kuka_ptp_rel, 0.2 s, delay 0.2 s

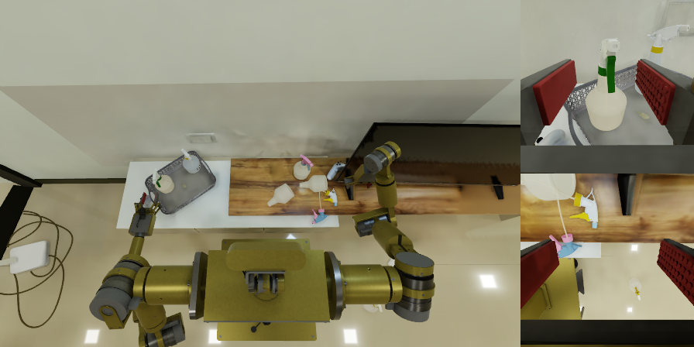R joints -58 85 -109 116 25 -142 -146, 412 -418 258, 0 1 -100, 1 -100 -1, 83. L joints -49 -95 68 -107 57 -26 -61, 407 558 177, 98 0 -20, 0 -100 0, 54. Camera -9 2 1410, 39 2 -92, 0 -100 -2

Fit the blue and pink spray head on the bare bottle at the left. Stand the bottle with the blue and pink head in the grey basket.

L: PTP_REL {A1 0.97, A2 0.20, A3 0.27, A4 -1.04, A5 -0.46, A6 0.38, A7 0.16}
L: GRIP(55.2)
